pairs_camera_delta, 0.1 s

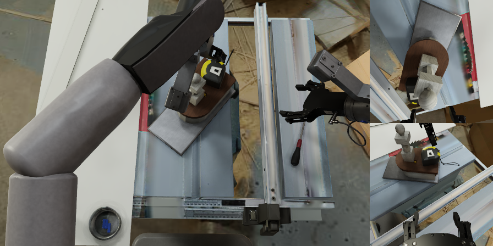R 248 -51 815, -55 -11 83, 56 -78 27, 69. L 43 -162 850, 10 3 99, -94 -32 10, 69. Camera 909, 0 -33 -95

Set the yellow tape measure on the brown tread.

R: position x=+0 y=+0 z=+0 rotation rx=+0.0 ry=+0.1 rz=-0.1 grip=+1 | L: position x=-27 y=-17 z=-2 rotation rx=+0.3 ry=-0.1 rz=-0.8 grip=+1
